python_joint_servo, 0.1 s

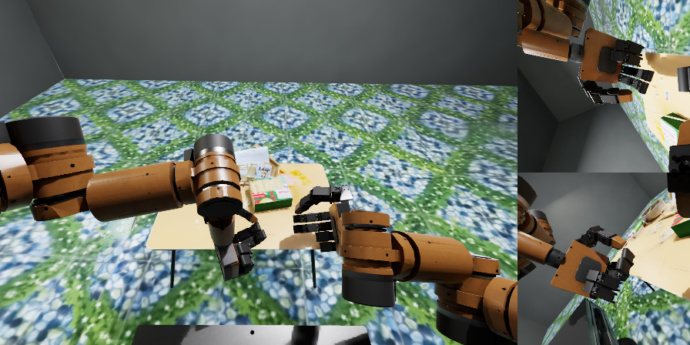R joints 140 -97 29 90 7 -120 -10, 560 -125 93, 28 95 -17, 5 16 99, 25, tips -97 -80 143, -87 -103 147, -63 -118 143, -37 -90 43, -19 -109 35. L joints -162 -100 -28 55 -44 -98 -11, 529 -9 89, 60 -80 -4, -32 -19 -93, 7, tips -96 84 139, -80 91 136, -53 102 133, -37 90 42, -18 109 34. Torso joints 86. Base. Camera 94 -3 660, 76 -1 -65, 0 -100 2
right.servo_j([2.439, -1.691, 0.508, 1.573, 0.130, -2.091, -0.178])
right.gripper.move(0.025)
right.move_thumb(-0.097, -0.080, 0.143)
right.move_index(-0.087, -0.103, 0.147)
right.move_middle(-0.063, -0.118, 0.143)
right.move_ring(-0.037, -0.090, 0.043)
right.move_little(-0.019, -0.109, 0.035)
left.servo_j([-2.820, -1.738, -0.491, 0.967, -0.761, -1.702, -0.184])
left.gripper.move(0.007)
left.move_thumb(-0.096, 0.084, 0.139)
left.move_index(-0.080, 0.091, 0.136)
left.move_middle(-0.053, 0.102, 0.133)
left.move_ring(-0.037, 0.090, 0.042)
left.move_little(-0.018, 0.109, 0.034)
torso.move(0.086)
base.move(0.000, 0.000, 0.000)

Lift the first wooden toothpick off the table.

right.servo_j([2.482, -1.761, 0.495, 1.470, 0.147, -2.091, -0.146])
right.move_ring(-0.038, -0.091, 0.042)
right.move_little(-0.019, -0.109, 0.034)
left.servo_j([-2.786, -1.752, -0.542, 0.998, -0.596, -1.786, -0.051])
left.gripper.move(0.006)
left.move_middle(-0.052, 0.101, 0.132)
left.move_ring(-0.037, 0.091, 0.043)
left.move_little(-0.019, 0.109, 0.034)
